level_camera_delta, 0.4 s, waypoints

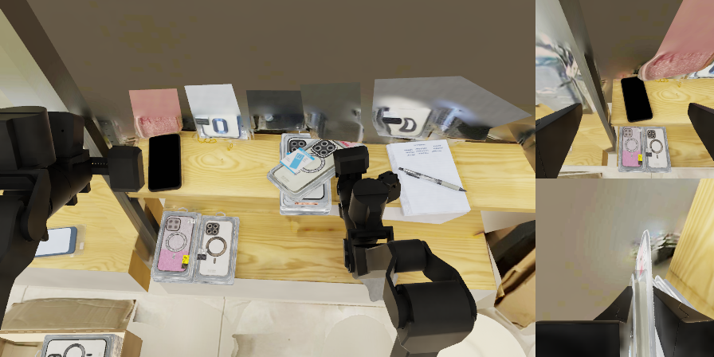R 154 748 464, -3 22 97, 17 96 -21, 11. L -272 557 358, 3 64 77, 100 1 -4, 86. Camera 1100, -1 87 49, 100 1 0

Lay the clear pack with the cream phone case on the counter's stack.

R497509502500500500540 L500500500
